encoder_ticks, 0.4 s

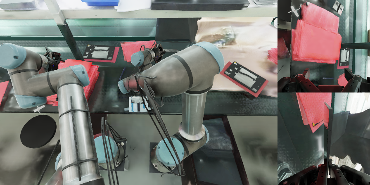R joints -57 -111 -122 -7 34 -235, 653 -151 167, 68 -55 -48, 57 -1 82, 6. L joints 111 -120 122 -119 -99 106, 330 376 342, 50 2 -87, 87 4 50, 88. Camera -117 -23 930, 50 3 -87, 4 -100 -1
1403,785,658,1966,2430,-626,6,3313,677,3431,689,922,3256,88

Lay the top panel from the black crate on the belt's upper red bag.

1443,624,876,1980,2471,-725,0,3311,676,3432,688,924,3254,88
